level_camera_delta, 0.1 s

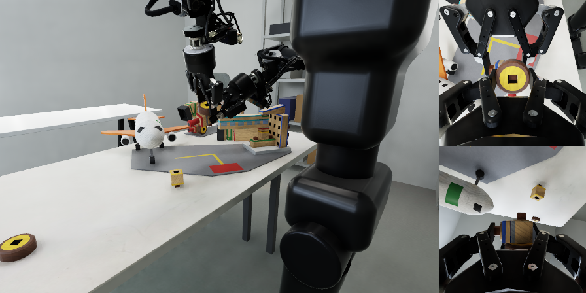R -38 122 700, -76 54 -37, 57 27 -78, 59. L -34 96 678, 10 91 39, 58 27 -77, 52. Camera 296, 0 29 96, 100 0 0

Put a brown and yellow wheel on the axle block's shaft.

R498494496500499500460 L500500500500500500460
